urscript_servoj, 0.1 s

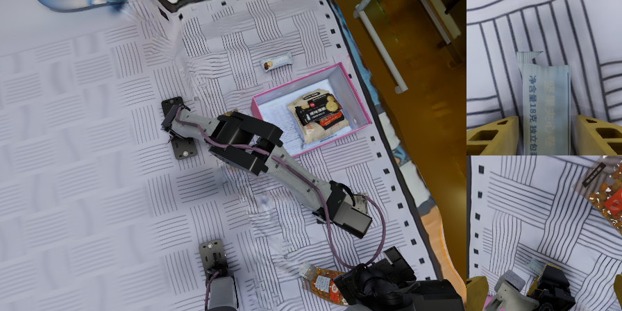R joints -6 92 84 -63 -1 67, 355 -266 181, 33 -2 -94, -90 -30 -31, 94. L joints -47 134 101 -38 -13 -32, 381 -125 6, 39 -8 -92, -23 -97 -1, 40. Camera 105 -24 804, 4 15 -99, 96 -28 0
servoj([-0.1101, 1.5981, 1.4585, -1.0967, -0.0141, 1.1658]) # right
rq_move(2) # right
servoj([-0.8251, 2.3337, 1.7684, -0.6650, -0.2298, -0.5506]) # left
rq_move(146) # left

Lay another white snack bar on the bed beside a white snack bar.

rq_move(0) # right
servoj([-0.8247, 2.3373, 1.7608, -0.6580, -0.2205, -0.5451]) # left
rq_move(169) # left
